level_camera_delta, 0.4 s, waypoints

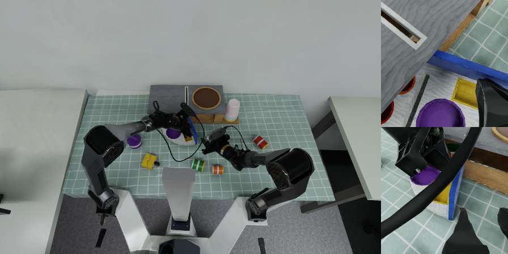R 92 824 445, -48 53 70, 83 1 56, 40. L 4 827 505, 44 84 33, 63 -2 -78, 0. Camera 914, 1 85 52, 100 -2 0

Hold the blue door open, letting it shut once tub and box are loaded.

R499501499500500500501 L514498510503497498500
